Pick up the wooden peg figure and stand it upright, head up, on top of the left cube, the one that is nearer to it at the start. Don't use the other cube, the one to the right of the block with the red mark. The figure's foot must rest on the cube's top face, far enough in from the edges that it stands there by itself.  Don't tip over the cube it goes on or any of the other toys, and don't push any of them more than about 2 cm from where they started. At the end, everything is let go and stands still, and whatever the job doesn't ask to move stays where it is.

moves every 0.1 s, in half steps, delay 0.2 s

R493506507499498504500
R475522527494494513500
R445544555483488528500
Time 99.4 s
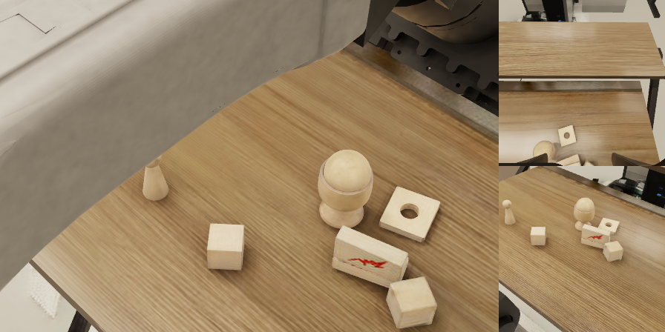C549 R536591345551568553572500431074

R408576582471480544500
R379602592460478551500
R354612587450480553500
R336608575446482549500
R332602558443486542500
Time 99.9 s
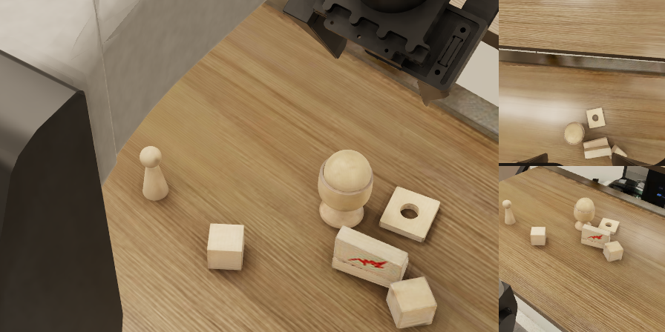C549 R521601357528585545581505441074

R337592537442490532500
R353580519444492523500
R382564507453496514500
R422546502469500508500
R460530499482504504500
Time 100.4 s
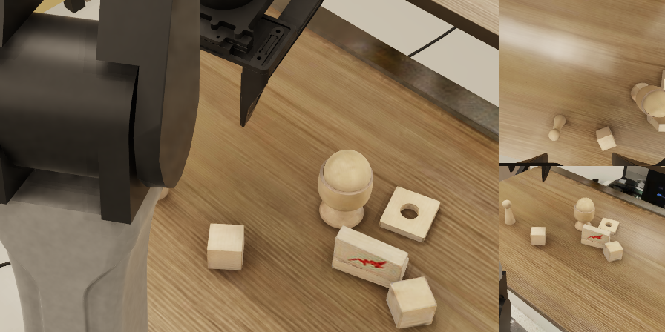C549 R488618366502600509588503452074

R483518496490504503500
R491514495490504503500
R491514493490502503500
R491516493490502503500
R493518493490500503500
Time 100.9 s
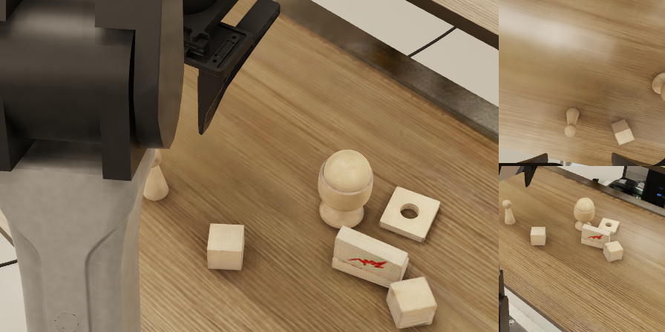C549 R481620367500600502587501451074

R493516493490500501500
R493510495
R496504499
hold
hold
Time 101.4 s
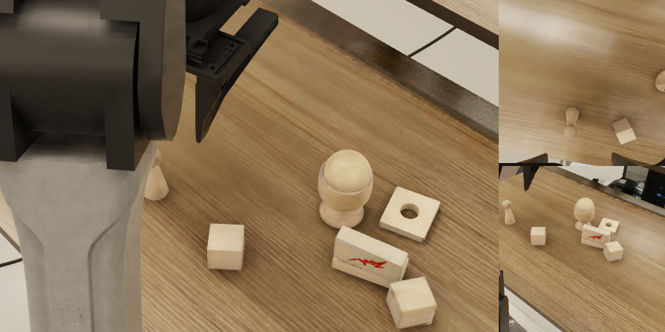C549 R481623367499600498587500451074

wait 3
R490524503500500500491
R480544505500500500491
R482544498
R486554488494500501485
R495552489496502501481
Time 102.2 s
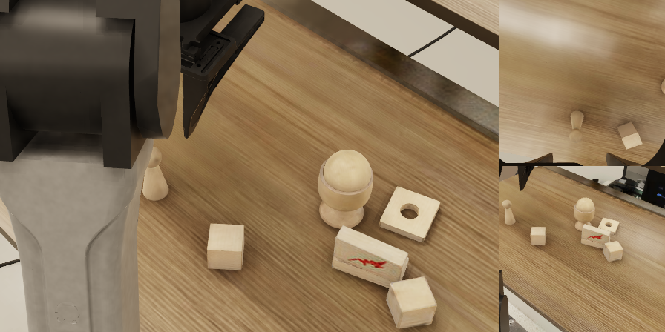C549 R479625368500600500587500451065

R495552491496502501494
R495546489494500501506
R495542489494500501494
R496536488
R498532488
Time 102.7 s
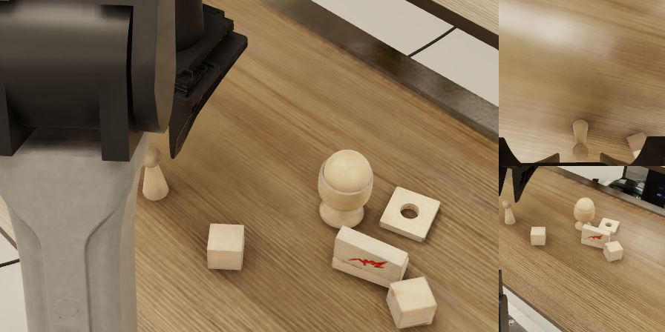C549 R477632369500600500587500451046

R498532488
R500532488
R498532486
R500526486
R500520486
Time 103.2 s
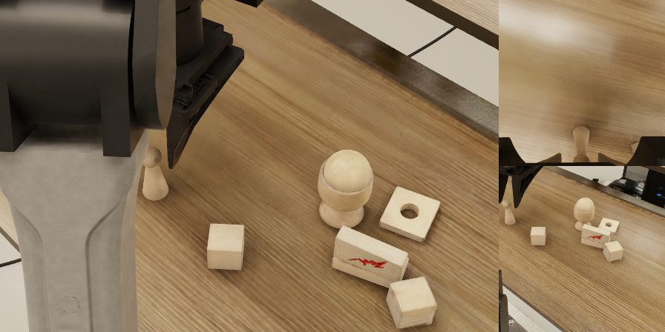C549 R477636369500600500587500451042

R498516488
R499516490
R499516490
R499516490
R499512490
R499506494
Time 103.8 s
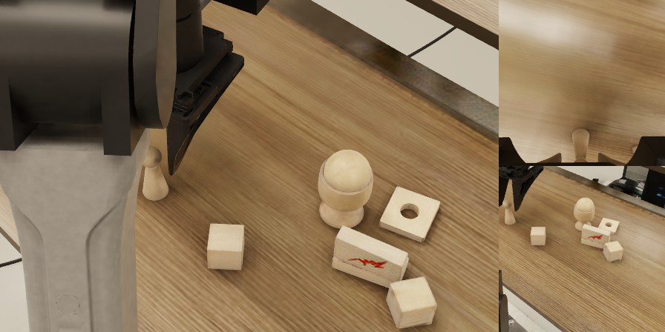C549 R477638368500600499587500451042

hold
hold
hold
hold
R500500500502500500467
R500500500502500500467
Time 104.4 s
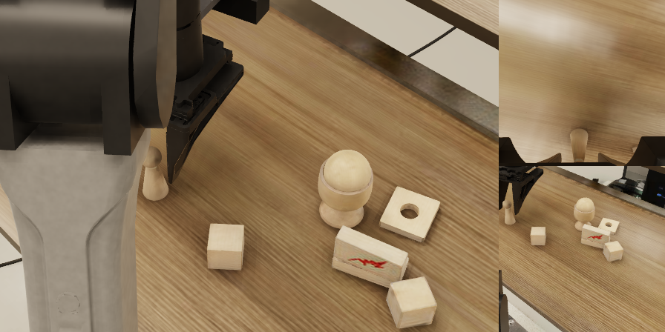C549 R477639367499600498587499451042

R500498500500500500480
R502496500500500500494
R502496500500500500494
R502496500500500500494
R502468500500500500504
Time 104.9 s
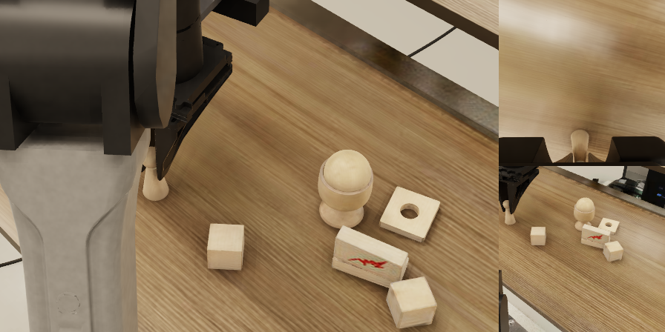C549 R477640367499600498587500451016

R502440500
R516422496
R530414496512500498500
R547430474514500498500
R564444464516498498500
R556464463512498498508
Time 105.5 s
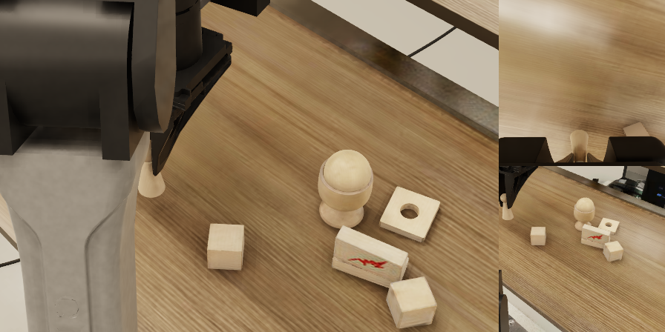C549 R478632363499600493587498451008

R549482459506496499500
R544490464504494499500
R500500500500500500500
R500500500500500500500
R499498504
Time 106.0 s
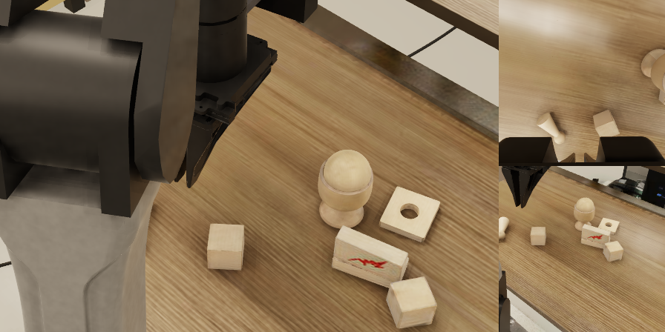C549 R486628355498600494586499449010

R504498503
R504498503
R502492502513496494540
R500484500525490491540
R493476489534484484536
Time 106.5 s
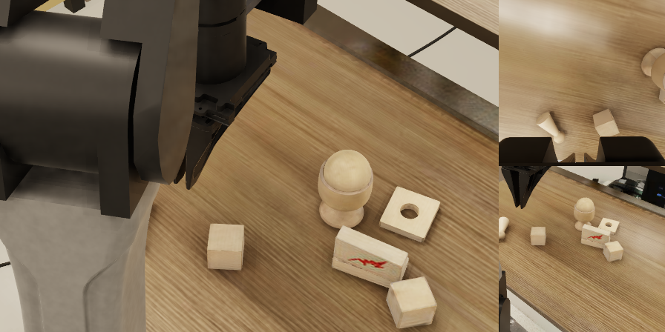C549 R486629355498600494586499449017

R486466486540480481514
R484470482543478476500
R485480478541478477500
R487486473541478477500
R487488473541478477500
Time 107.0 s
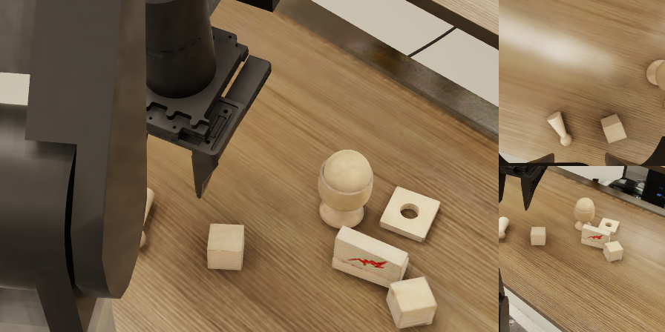C549 R482627354505598520591504458059

R489488473541478477500
R489492475541478477500
R489496477544480478500
R489502475544480480500
R493510477542480483500
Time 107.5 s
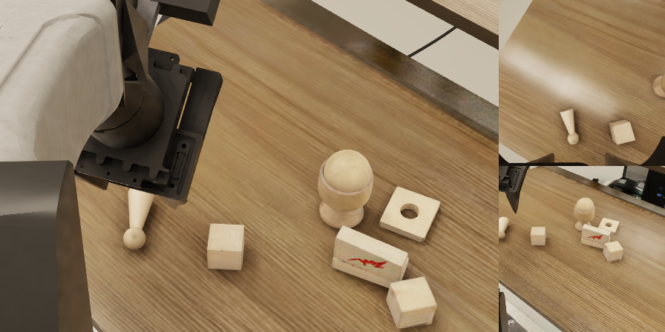C549 R476626349511585551596504473059

R497514480540482483500
R502512486526488485500
R505512489521490487500
R505510495523490489500
R505514493525488489500
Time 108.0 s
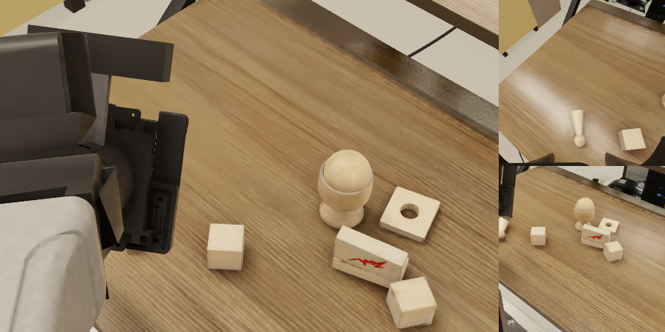C549 R473629346508567574599504485059

R503512494517490490500
R501512496517490490500
R500510498521488491500
R501512496519488492500
R501510496511492493500
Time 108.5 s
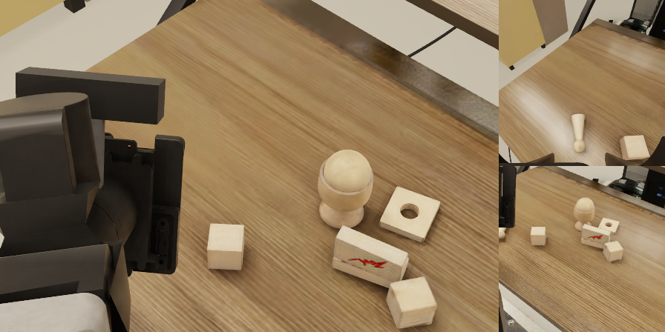C549 R474631346507554584600503490059

R502506498505494495500
hold
hold
hold
hold
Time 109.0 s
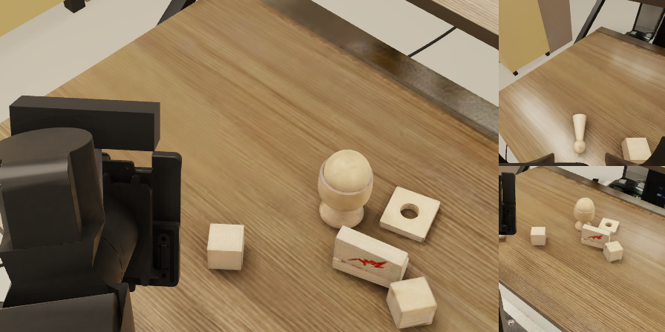C549 R473633345504549587600501494059

hold
hold
hold
hold
hold
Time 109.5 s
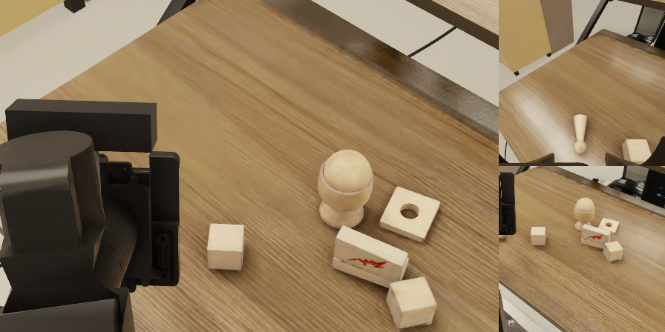C549 R473633345503548587600500496059

R503512520500502500478
R505524536500502500478
R503530526494500499490
R504548512488498498509
R500538514
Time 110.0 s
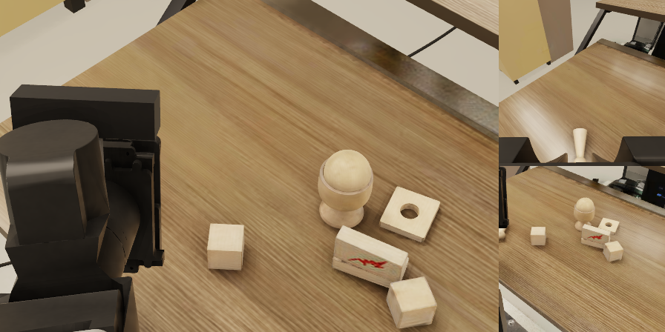C549 R474633350504545589600501495034

R500538514
R501540506492500499500
R502534502494500501500
R502528500
R499526496
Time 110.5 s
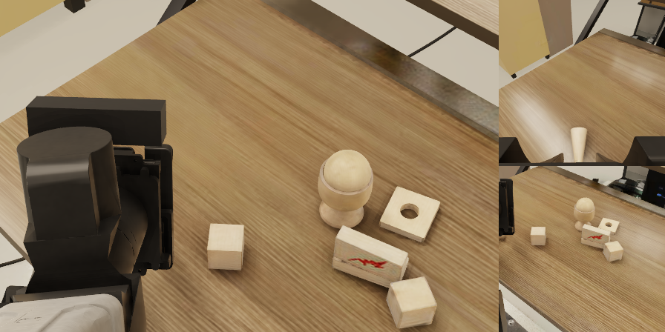C549 R474640354504547588600500495037

R498528496494500499500
R499526496
R499522496
R499516496
R500510498
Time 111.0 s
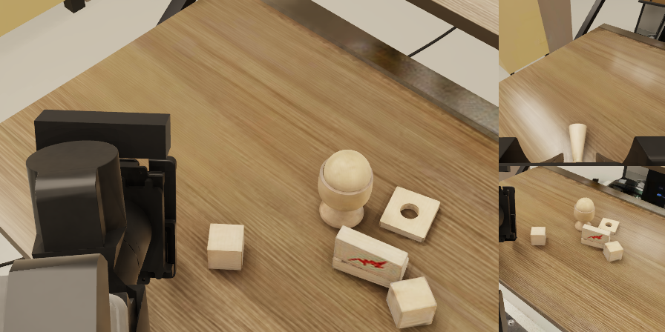C549 R474644354504547588600500495037

R498508498
R498506498
R500508498
R500504500
hold
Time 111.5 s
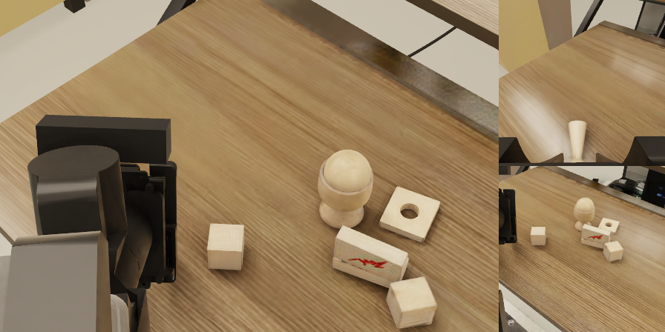C549 R474645353504548588600500495037

hold
hold
R500500502500500500472
R500500502500500500472
R500498502500500500485
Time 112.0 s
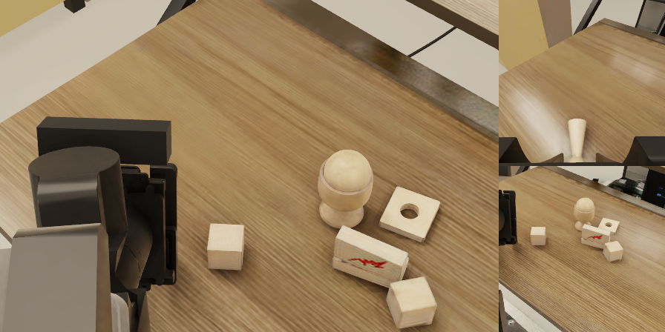C549 R474645353504549587600500495031

R500498502500500500494
R500496502502500500494
R500496502502500500494
R500462502500500500504
R500426502
R499416508496494502500
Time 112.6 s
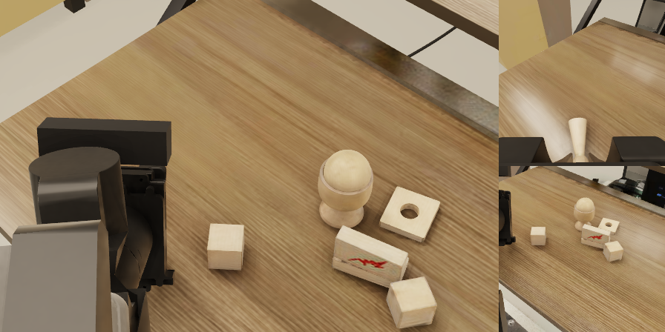C549 R474646353504549587600500495016

R495418525494488503500
R493434523484480504500
R492446515476474503500
R492450515472472502500
R492450517472468502500
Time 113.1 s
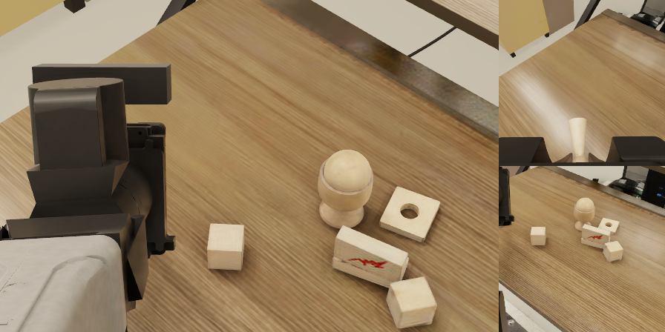C549 R475636351501563577600499499016

R496452517472468500500
R502454514471468498500
R508460513471468496500
R514464512471468496500
R522472511471468494500
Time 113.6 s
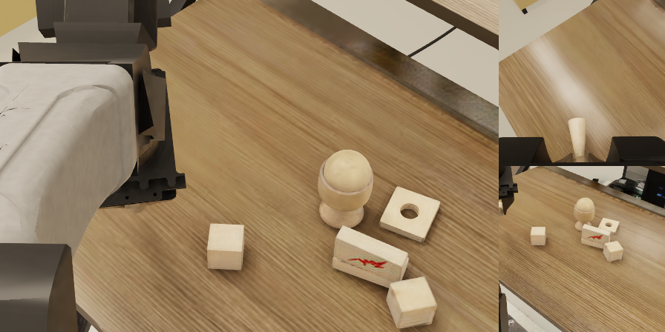C549 R475630351492581558599500514016

R526478511471468492500
R528484511472468489500
R530486510472470487500
R532490510472470485500
R536492510472472483500
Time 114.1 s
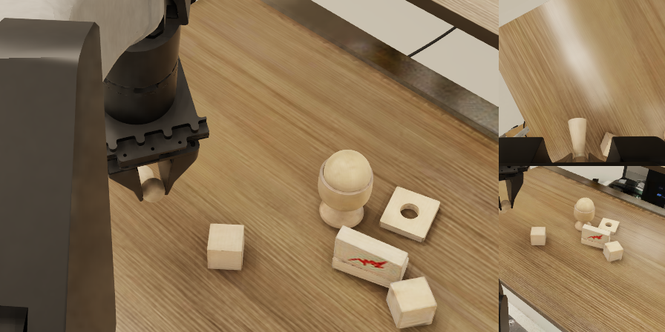C549 R480625350488595528594502533016

R539494509471472479500
R539494507471472478500
R539494507471472476500
R537494507470472474500
R533496508470470474500
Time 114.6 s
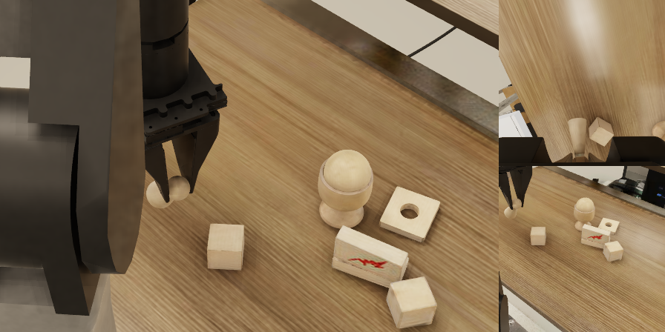C549 R485625349494600502588504548016

R533496506470470472500
R533496506472470469500
R531494508472470469500
R529494506474470469500
R527494509476472469500
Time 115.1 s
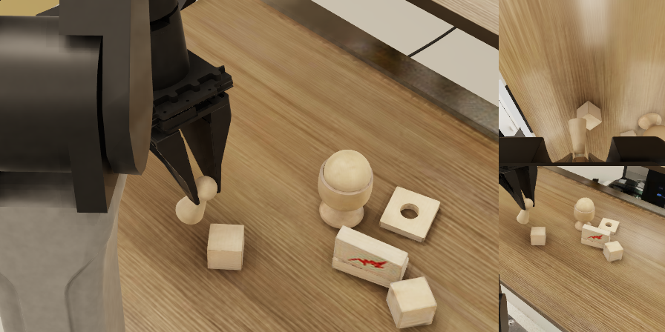C549 R490625349512597479578503562016

R523494507478474471500
R521492509480478472500
R515498508487484479500
R509506511496490488500
R505512507499494494500
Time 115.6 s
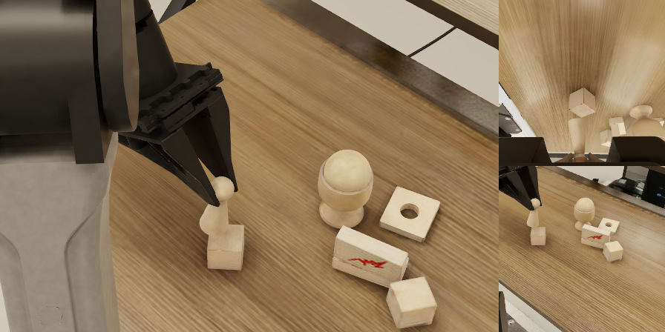C549 R494625348533588466568503573016

R503516506
R500514502
R500512498
R499512496
R499512496
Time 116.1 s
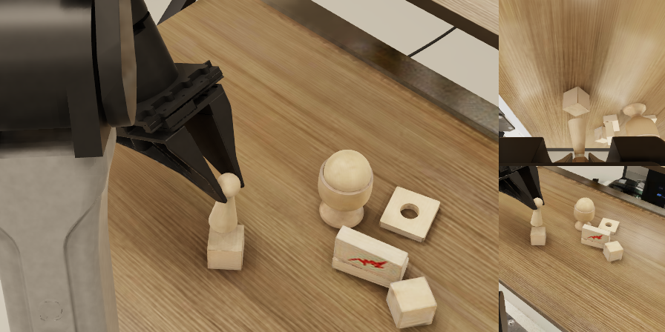C549 R495625350537587467566500575016

R498512496
R498508498
R498504500
hold
hold
hold
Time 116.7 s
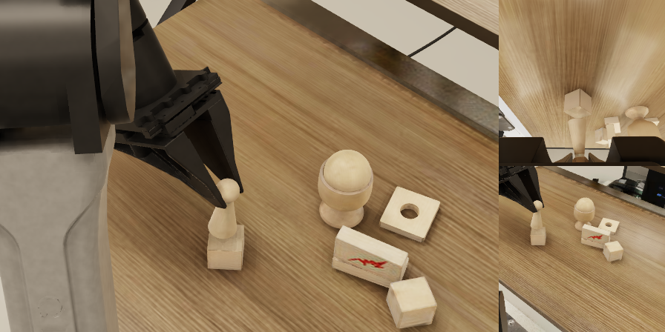C549 R495626349538586466565502576016

R500506498503500490500
R499512496505502479500
R501510494507502475500
R503510496506504481500
R504508498507506489500
R504504499505506493500
R502502498503506496500
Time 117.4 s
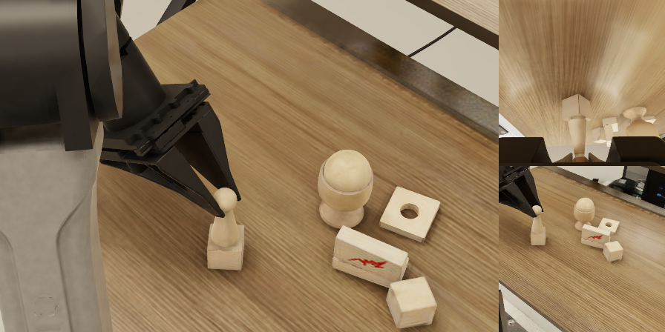C549 R495629349546583469563494577016

R500500498502506498500
hold
hold
R500502500504504499528
R500502500502504500528
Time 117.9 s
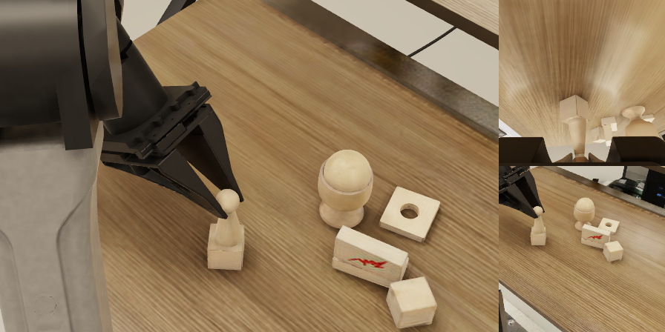C549 R495630349547582469563492577016

R500500498502504500518
hold
hold
hold
hold
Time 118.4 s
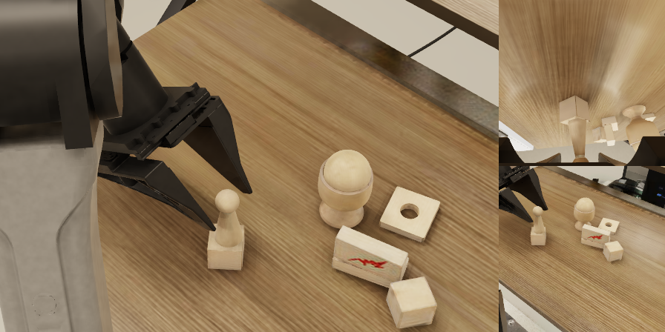C549 R495630349548582469565491576043

R494480503505500511500
R489462505513500521500
R481444512522498533500
R480426519530498543500
R480420521534498548500
R480426519535496550500
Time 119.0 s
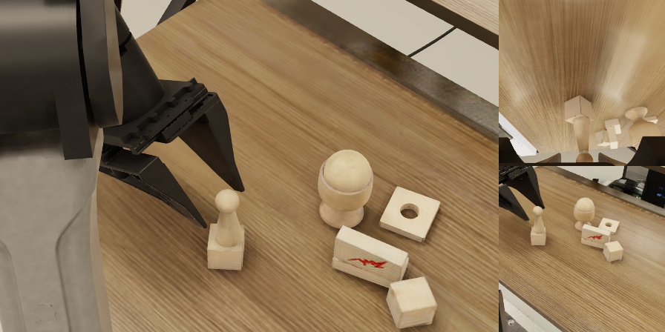C549 R493627349540587472566493575043

R483448512523494537500
R487466508513492525500
R491478505506494513500
R494480503505494509500
R498478502505496505500
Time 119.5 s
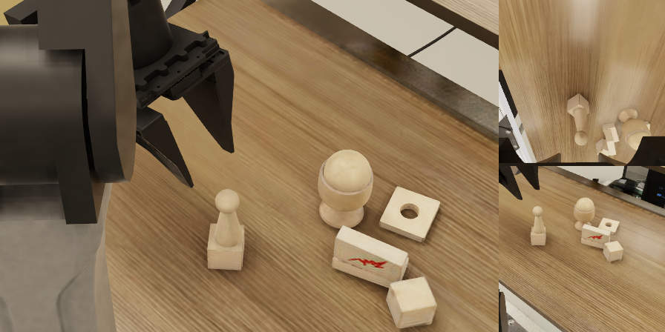C549 R491619351520597486568497573043

R501478504507496505500
R502480504506498503500
R502484504506498501500
R500490502
hold
